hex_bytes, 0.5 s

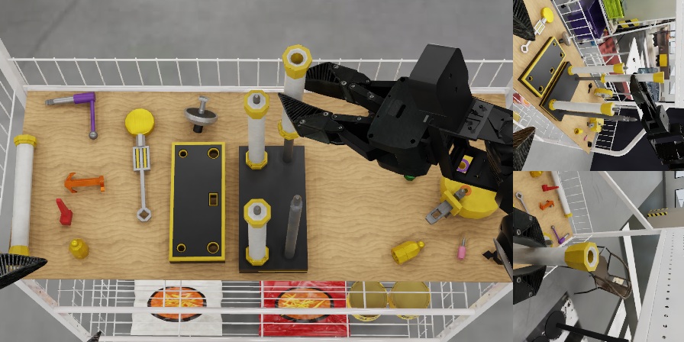R 40 790 390, -80 38 46, 50 -1 87, 18. L -179 839 185, 72 34 60, 64 0 -77, 94. Camera 1025, 0 94 35, 100 0 0

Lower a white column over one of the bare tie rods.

7707FF83C800800800D88800800800800800800000
